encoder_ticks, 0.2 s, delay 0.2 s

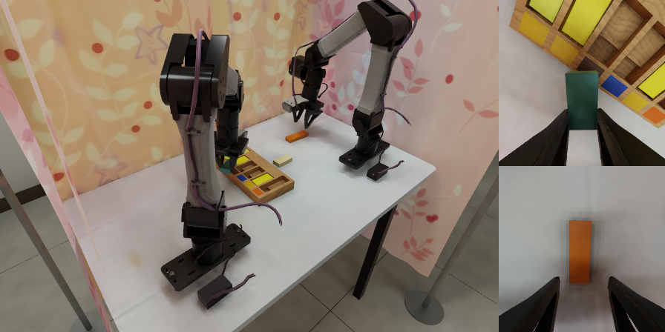R joints -2 89 48 -47 -12 -86, 250 -282 60, 4 21 -98, 100 -9 2, 50. L joints -49 93 57 -51 -4 10, 194 104 77, 9 0 -100, -85 -52 -7, 28. Camera -397 533 608, 61 -53 -59, -66 -75 0
2027,3063,2594,1515,1910,1064,50,1494,3103,2699,1469,2005,2158,28

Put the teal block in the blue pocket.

2028,3064,2596,1497,1917,1060,50,1426,3166,2784,1429,2039,2355,18
